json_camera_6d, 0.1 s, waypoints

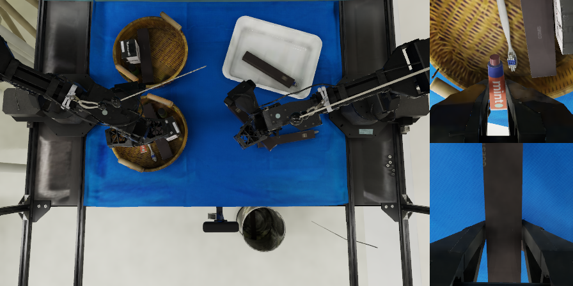R 119 -42 874, -7 5 100, 78 -63 8, 27. L -210 -11 837, -11 15 98, 97 -19 14, 12. Camera 958, 1 -12 -99
{"right": {"position": [0.119, -0.042, 0.874], "rotation": [-0.627, -0.779, -0.001, 0.776, -0.625, 0.084], "gripper": 0.027}, "left": {"position": [-0.210, -0.011, 0.837], "rotation": [-0.206, -0.970, 0.126, 0.972, -0.189, 0.139], "gripper": 0.012}}

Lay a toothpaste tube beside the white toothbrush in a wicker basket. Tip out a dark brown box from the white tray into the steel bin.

{"right": {"position": [0.103, 0.000, 0.868], "rotation": [-0.555, -0.831, 0.025, 0.830, -0.553, 0.070], "gripper": 0.000}, "left": {"position": [-0.247, -0.019, 0.852], "rotation": [-0.287, -0.952, 0.110, 0.945, -0.262, 0.195], "gripper": 0.000}}
